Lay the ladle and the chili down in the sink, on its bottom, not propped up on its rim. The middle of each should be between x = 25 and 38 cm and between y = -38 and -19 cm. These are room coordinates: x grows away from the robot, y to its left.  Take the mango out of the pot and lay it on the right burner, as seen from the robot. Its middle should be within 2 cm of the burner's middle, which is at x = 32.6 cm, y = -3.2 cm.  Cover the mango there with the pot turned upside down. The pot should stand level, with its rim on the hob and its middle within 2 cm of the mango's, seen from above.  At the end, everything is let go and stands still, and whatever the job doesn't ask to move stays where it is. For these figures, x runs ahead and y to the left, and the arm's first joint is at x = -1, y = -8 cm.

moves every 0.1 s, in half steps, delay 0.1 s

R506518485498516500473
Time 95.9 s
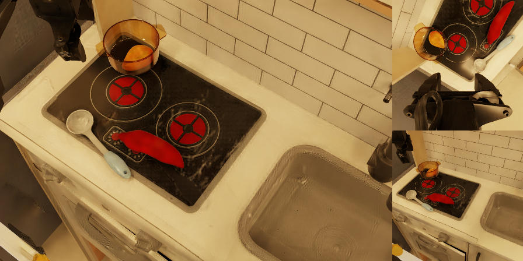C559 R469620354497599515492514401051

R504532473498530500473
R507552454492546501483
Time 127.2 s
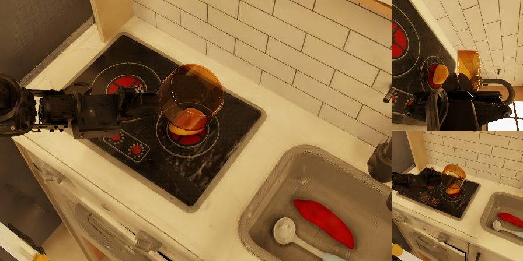C559 R492637340588537529539408500002

R507546495483494497499
R504540499494498499499
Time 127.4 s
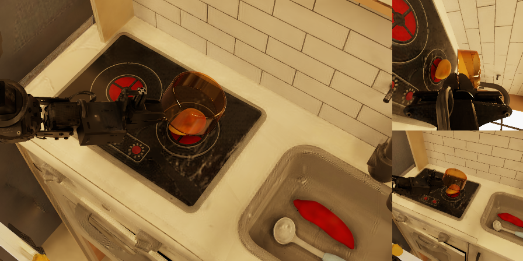C559 R493641340588537529537407508002

R504530501
R504514499
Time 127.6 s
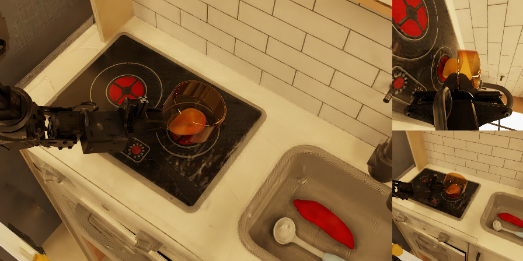C559 R493645339588538528536407510002

R502506502
R500502498
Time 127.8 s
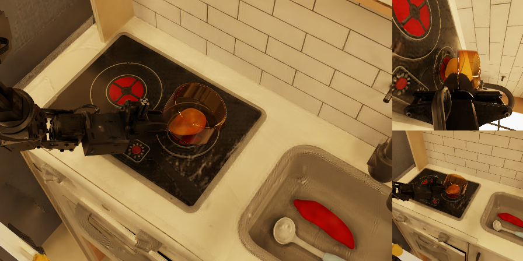C559 R493645339588537528536407510002

R498500498
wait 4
R500504500500500500514
R502506500500502500508
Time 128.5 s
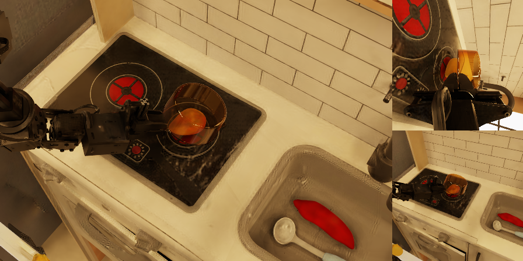C559 R493645339588537528536407510004

R500504502500500500515
R498504502500500500509
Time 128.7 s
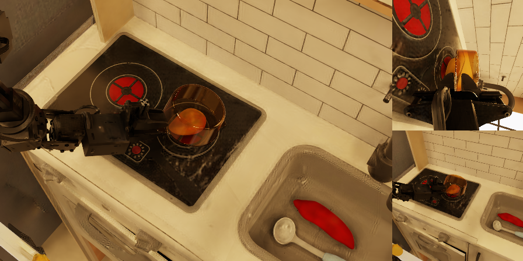C559 R493645339588537528536407510012

R496502503502500500517
R496500503502500500512
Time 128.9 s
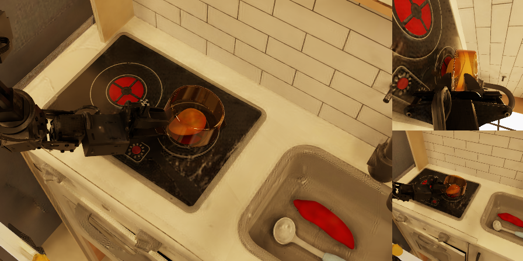C559 R493645339588537528536407510023

R496502501500500498518
R498502500500500500513
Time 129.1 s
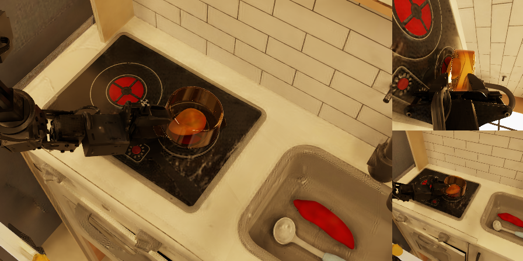C559 R493645339588538528536407510033

R498502500500500502518
R500500500499502504512
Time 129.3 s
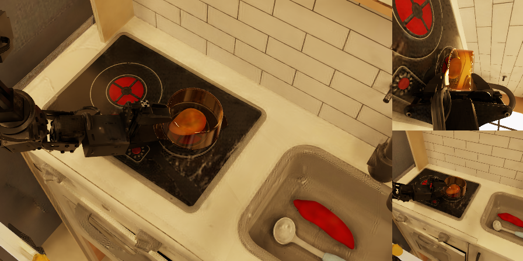C559 R493646339588538528536407510045

R502500498497502509507
R503502495496502515500
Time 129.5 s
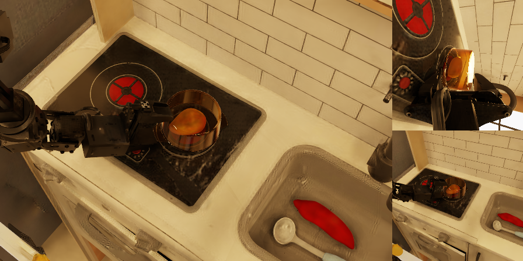C559 R493647339588540527539408511050

R497502494494500515500
R489502494494500511500
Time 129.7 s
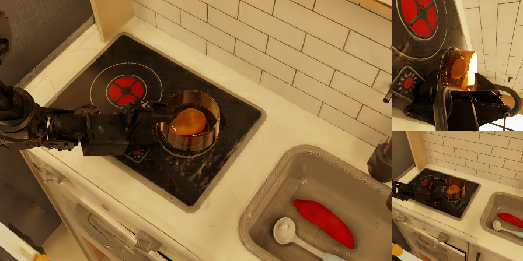C559 R492647339585545527544411512050

R481498493495498509500
R473496494497498507500
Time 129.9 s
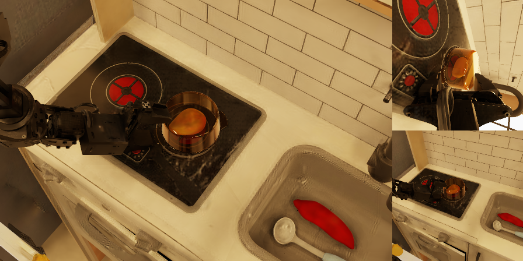C559 R492647338584548525547412512050

R467472493496496513500
R460450492495494519500
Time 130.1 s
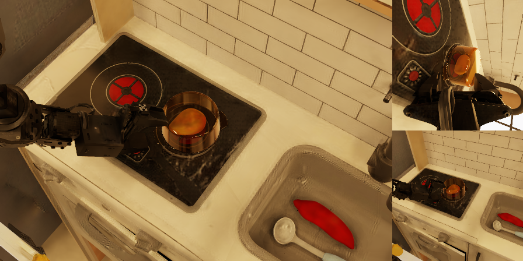C559 R489646336582552523550415515050

R464422504501496522500
R470406515505496521500
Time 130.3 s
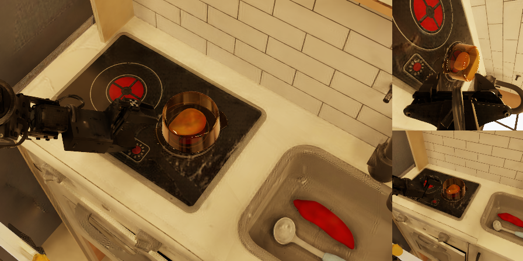C559 R486640335578559522556419518050

R482436513508496513500
R492470511509498505500
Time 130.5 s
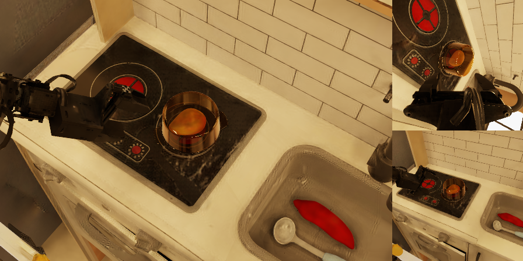C559 R484634336575562522559421518050

R500496502502500500500
R503504495498500498500
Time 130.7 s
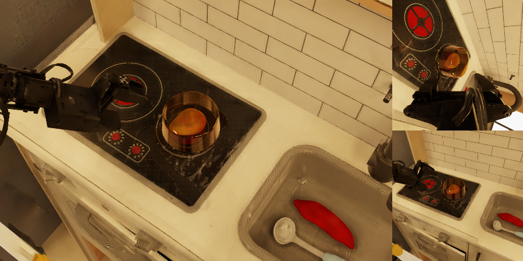C559 R484632336575562524560421516050

R504502497
hold
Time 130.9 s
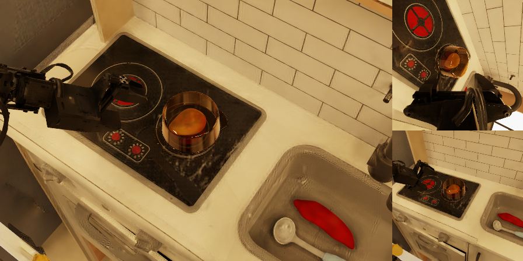C559 R484632336575562524560421516050

hold
hold
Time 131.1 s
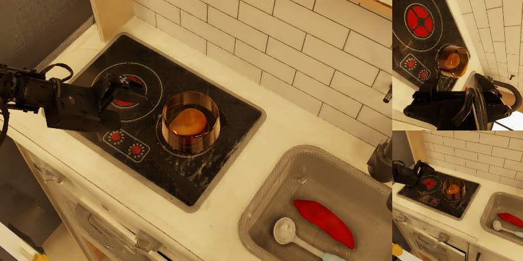C559 R484632336575562524560421516050

hold
hold
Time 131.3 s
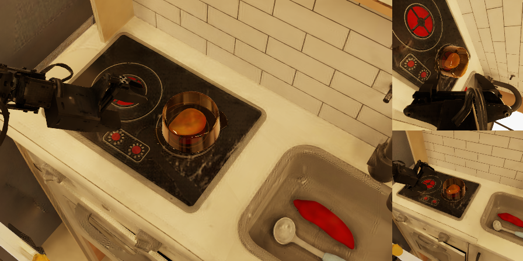C559 R484632336575562524560421516050

hold
hold
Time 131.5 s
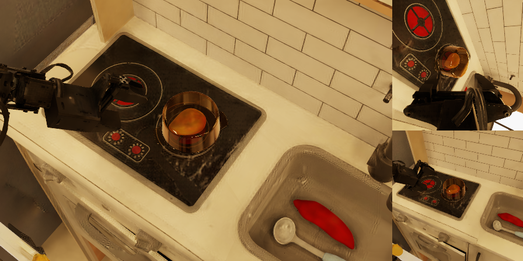C559 R484632336575562524560421516050

hold
hold
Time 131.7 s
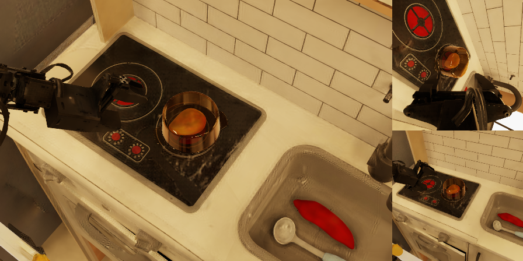C559 R484632336575562524560421516050

hold
hold
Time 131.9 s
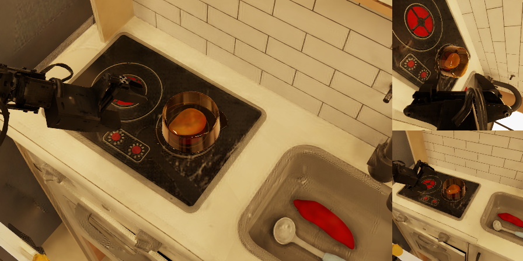C559 R484632336575562524560421516050

done
